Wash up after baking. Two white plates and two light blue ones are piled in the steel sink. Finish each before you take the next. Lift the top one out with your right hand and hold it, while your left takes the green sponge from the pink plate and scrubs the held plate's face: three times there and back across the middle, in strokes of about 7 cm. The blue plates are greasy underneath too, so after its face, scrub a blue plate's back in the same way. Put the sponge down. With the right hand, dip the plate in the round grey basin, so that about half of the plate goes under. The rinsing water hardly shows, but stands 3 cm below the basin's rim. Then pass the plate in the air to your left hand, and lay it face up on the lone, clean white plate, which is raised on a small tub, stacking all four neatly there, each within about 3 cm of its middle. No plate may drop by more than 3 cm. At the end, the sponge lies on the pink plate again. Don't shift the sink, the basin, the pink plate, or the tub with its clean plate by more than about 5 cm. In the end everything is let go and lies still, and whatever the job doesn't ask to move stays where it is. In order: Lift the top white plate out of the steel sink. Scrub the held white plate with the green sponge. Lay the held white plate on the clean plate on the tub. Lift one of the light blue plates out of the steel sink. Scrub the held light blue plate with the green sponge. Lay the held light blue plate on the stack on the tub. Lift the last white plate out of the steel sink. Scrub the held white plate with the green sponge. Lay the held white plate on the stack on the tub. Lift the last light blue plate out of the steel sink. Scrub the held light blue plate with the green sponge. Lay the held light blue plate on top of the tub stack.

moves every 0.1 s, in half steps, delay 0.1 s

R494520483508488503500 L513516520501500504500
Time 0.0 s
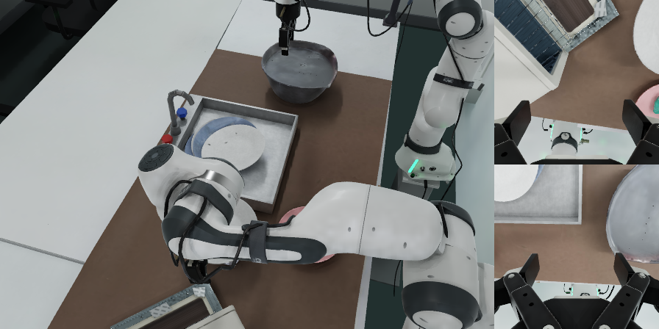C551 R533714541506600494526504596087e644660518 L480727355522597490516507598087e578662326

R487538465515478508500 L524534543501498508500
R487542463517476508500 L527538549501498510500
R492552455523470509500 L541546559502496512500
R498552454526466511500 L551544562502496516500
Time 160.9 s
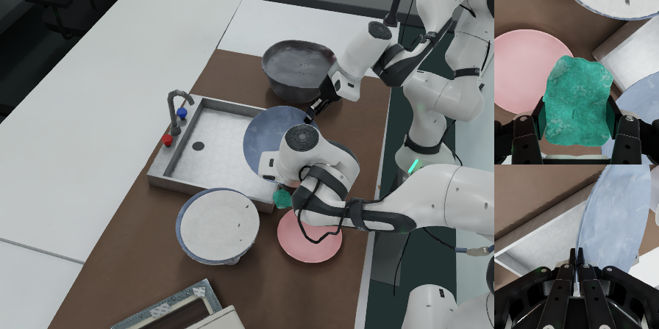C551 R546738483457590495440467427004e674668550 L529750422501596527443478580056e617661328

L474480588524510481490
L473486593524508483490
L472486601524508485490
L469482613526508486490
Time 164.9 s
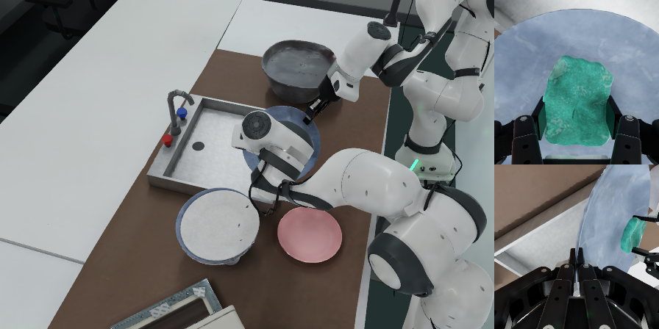C551 R545738483457590496440468427004e673667550 L518752464515585551444465575056e577665339

L501500496
L501504496
L501506496
L501506496
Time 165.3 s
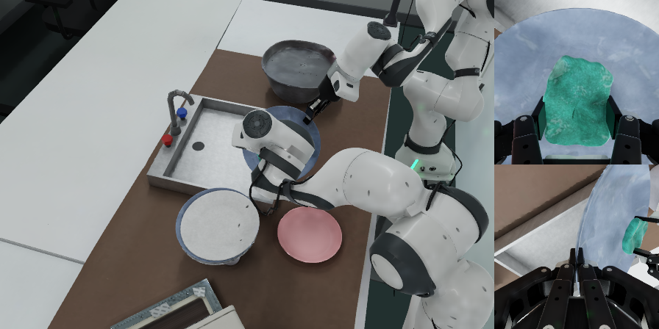C551 R545738483457590496440468427004e673667550 L518751464515585551444465575056e578665339

L502504498
hold
hold
hold
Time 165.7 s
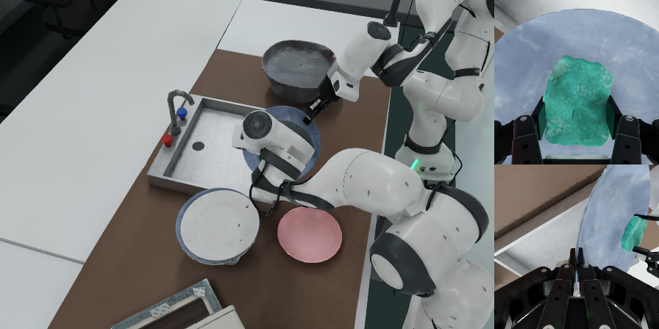C551 R545738483457590496440468427004e673667550 L519752463515585550444465575056e578665339

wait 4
L502524514504500497490
L506546527506500497490
L509552535509502493490
L512550545514506488490
L526526553514506488490
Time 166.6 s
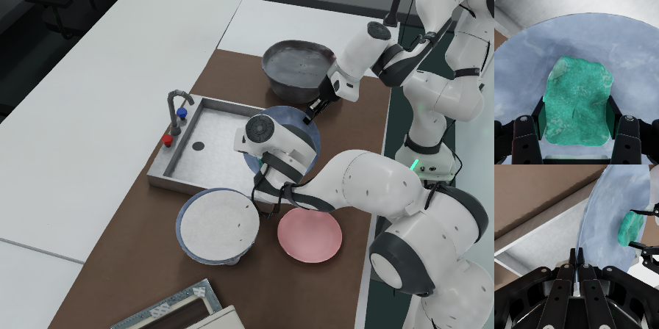C551 R545738483457590496440468427004e673667550 L520756463514585550443465575056e577665339

L535500560513506490490
L552476568511506492490
L567458575511504492490
R499496496 L560460568509502493490
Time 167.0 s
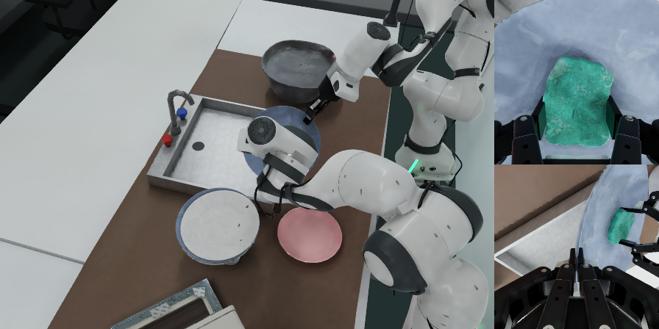C551 R545739483457590496440468427005e673667550 L524757467517584552444465575056e576666340

R499496496 L564454568509502493490
R499496494 L568450565507502493490
R499496494 L561458558505502493490
R499498494 L524484531505502495490
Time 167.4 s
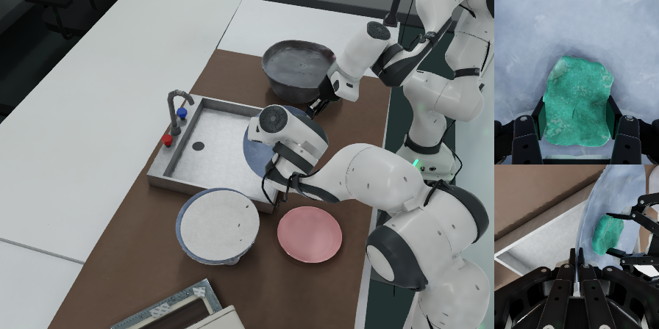C551 R545738484457590496440468427005e673667550 L531752474518582554443464574056e578665341

R499498494 L486514504503504495490
R499498496 L471524494503502495490
L453540480503504495490
L442552472503506495490
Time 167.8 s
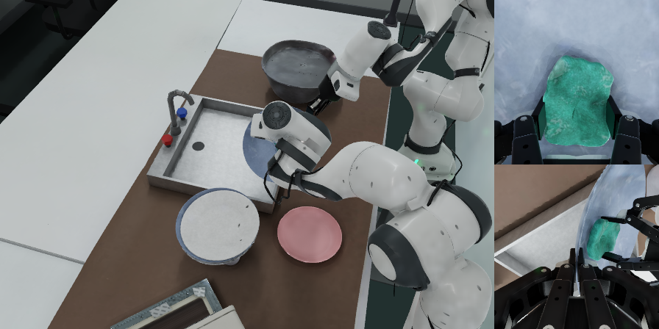C551 R545738483457590495440467427005e673667550 L531751474517582554442464573056e578665341

L451550479503506495490
R501504504 L447554479505506493490
R501504504 L445556479507506493490
R501504504 L454550486507506493490
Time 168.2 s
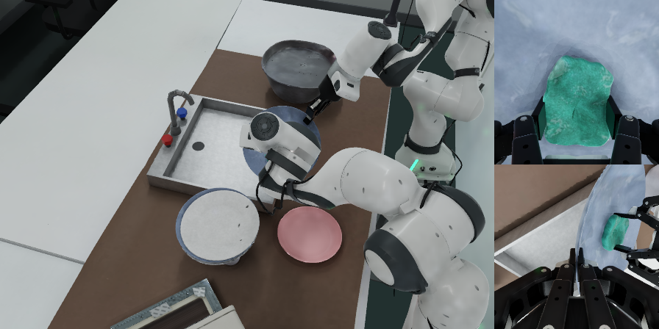C551 R545738482456590495441467427005e673667550 L523756468516583553442464574056e576666340

R501502504 L491524511507506493490
R501502504 L530496538507506493490
R499500504 L541484547507506495490
R499500504 L559470558507506495490
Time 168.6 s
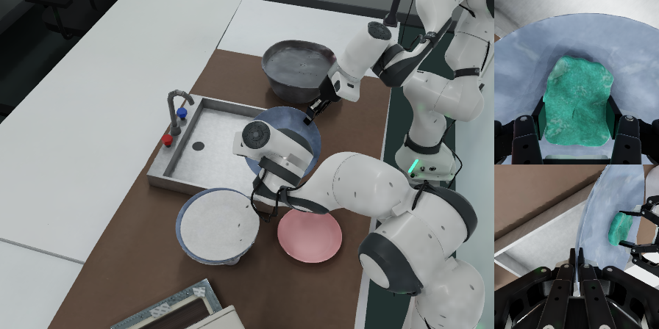C551 R546738482457590495441467426005e673667550 L520759466517583553443465574056e574666340

L570456565507504495490
L563458560507502495490
L569452561505502495490
R499498496 L571450563505502495490
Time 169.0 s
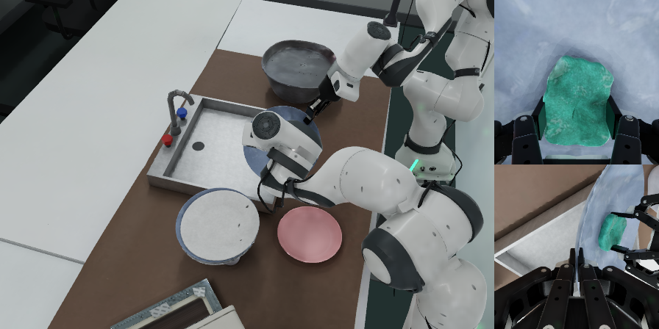C551 R546739483457590496440468427005e674667550 L528755471518583554444464574056e576666341

R499498496 L560458554505502495490
R499498496 L522486529503502495490
R499498496 L482516502
R498498498 L469526494
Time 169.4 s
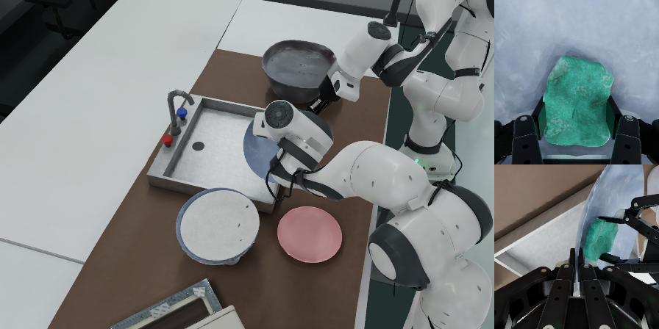C551 R545738483457590495440468427005e674667550 L534750476518582555443463574056e579665341

L451540481
L440554472503506495490
L449550479503506495490
R501502504 L445554479505506495490
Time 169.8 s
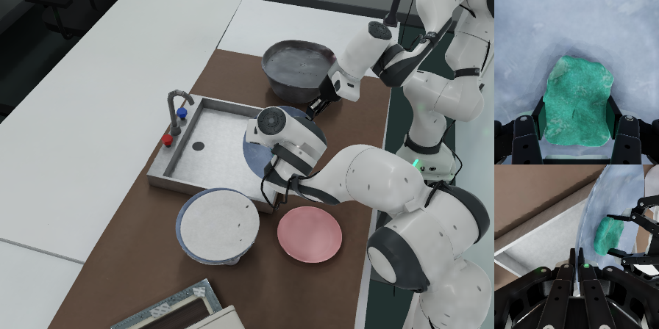C551 R545738482456590495441467427005e674667550 L527753471517583554442464573056e577665340

R501502504 L443554480507506493490
R501502504 L454546486507508495490
R501502504 L489522512507506493490e473514512
R501502504 L530494538507506493490
